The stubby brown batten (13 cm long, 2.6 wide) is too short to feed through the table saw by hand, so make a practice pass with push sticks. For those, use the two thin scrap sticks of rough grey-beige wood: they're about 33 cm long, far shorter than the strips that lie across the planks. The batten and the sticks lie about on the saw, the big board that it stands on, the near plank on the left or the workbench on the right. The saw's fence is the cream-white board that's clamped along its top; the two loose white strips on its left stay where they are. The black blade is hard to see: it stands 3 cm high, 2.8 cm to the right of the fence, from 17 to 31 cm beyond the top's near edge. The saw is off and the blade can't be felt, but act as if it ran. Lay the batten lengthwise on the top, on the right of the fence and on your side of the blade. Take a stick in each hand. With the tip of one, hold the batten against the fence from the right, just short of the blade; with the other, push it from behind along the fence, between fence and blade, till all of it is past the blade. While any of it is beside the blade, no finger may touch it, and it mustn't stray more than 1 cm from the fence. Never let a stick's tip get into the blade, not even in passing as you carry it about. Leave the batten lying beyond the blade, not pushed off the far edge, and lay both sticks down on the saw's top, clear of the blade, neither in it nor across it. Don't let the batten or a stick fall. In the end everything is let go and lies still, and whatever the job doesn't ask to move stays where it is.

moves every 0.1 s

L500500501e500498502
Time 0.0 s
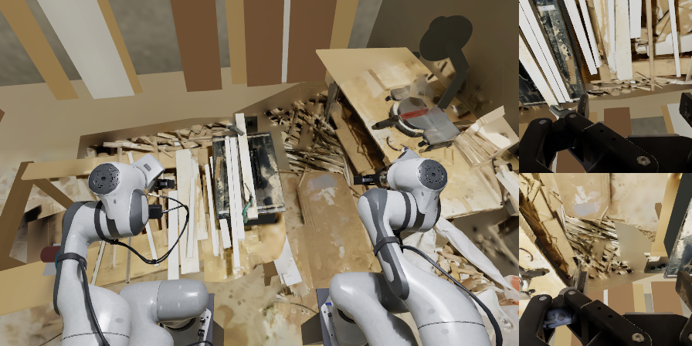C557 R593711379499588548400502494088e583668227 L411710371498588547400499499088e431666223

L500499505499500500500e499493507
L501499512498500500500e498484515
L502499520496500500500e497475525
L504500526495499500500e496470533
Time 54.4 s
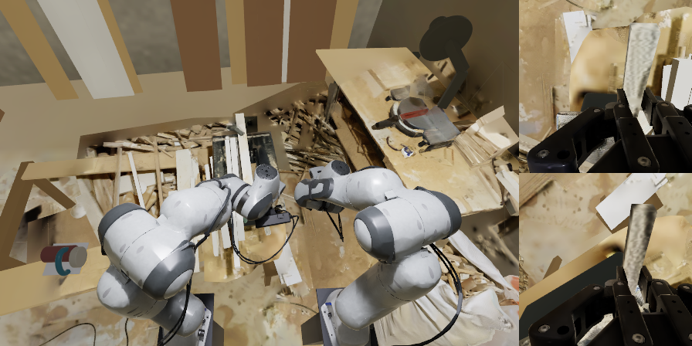C557 R552789394484598509454500411017e576643310 L504773368502600496402501482020e442642296

L497491526495500499490
L498491525495500499490
L497491526495500499490
L498490526495500499490
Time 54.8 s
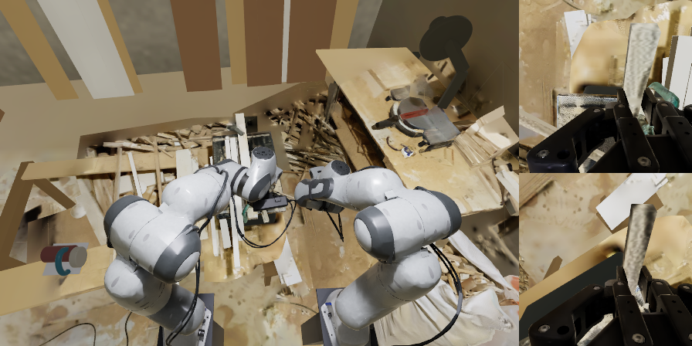C557 R552789394484598509454500411017e576643310 L503770378503599490402501482020e443643301

L498490526494500499490
L498491526494500499490
L498492526495500499490
L497492526495500499490
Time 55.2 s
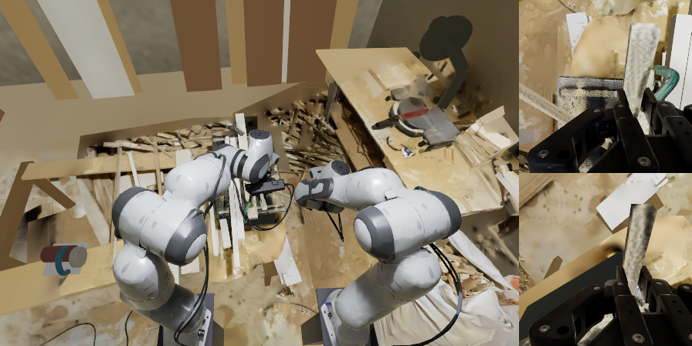C557 R552789394484598509454500411017e576643310 L501766390505598483402501482020e444646310

L497493524496500499490
L498495524497500500490
L498498523
L498499523
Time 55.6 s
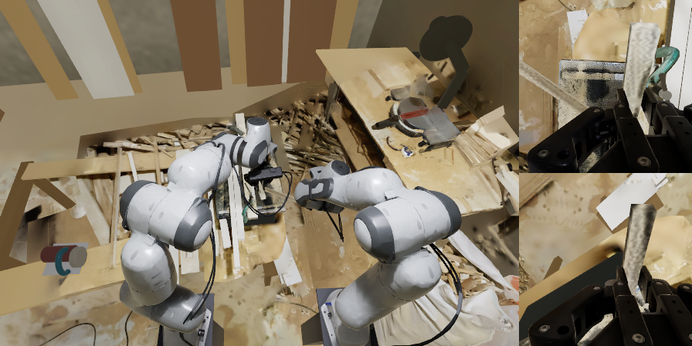C557 R552789394484598509454500411017e576643310 L500764400505598480402501482020e446649318

L498500523
L498500523
L498500523
L498499523
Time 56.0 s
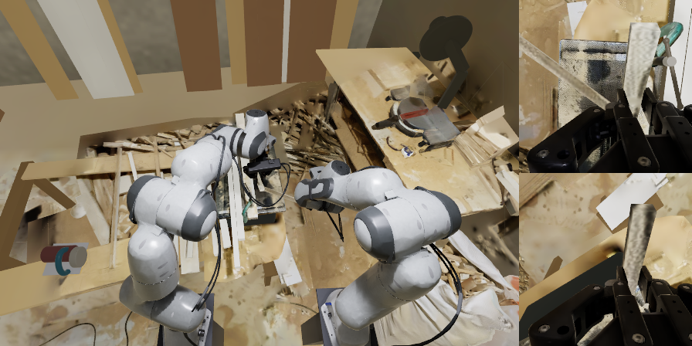C557 R552789394484598509454500411017e576643310 L499765409505598480402501482020e447653324

L499499514
L499499512
L499499511
L499500514
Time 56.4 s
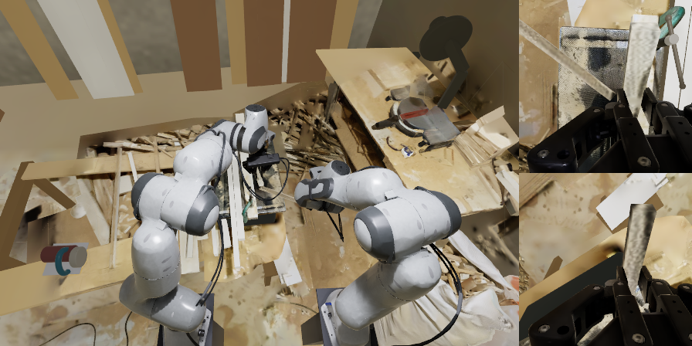C557 R552789394484598509454500411017e576643310 L498764415505598480402501482020e448655327

L499500509
L500499506
L499499506
L499499508
